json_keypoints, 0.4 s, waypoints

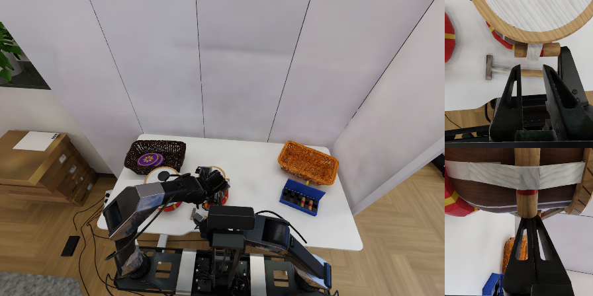R 255 31 129, 98 8 -17, 17 3 98, 3. L 246 81 185, 46 -6 -88, -7 -100 4, 23. Camera -130 13 928, 65 2 -76, 6 -100 2
{"right": {"points": [136.8, 21.0, 150.1, 252.6, 30.5, 117.7, 256.6, 31.1, 140.5]}, "left": {"points": [190.8, 88.3, 291.2, 244.8, 58.9, 185.9, 247.7, 102.2, 184.3]}}

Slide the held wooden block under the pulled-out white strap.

{"right": {"points": [135.5, 24.5, 149.1, 251.1, 36.4, 117.0, 255.1, 36.7, 139.7]}, "left": {"points": [190.8, 88.5, 291.2, 244.8, 59.5, 185.9, 247.6, 101.7, 184.2]}}
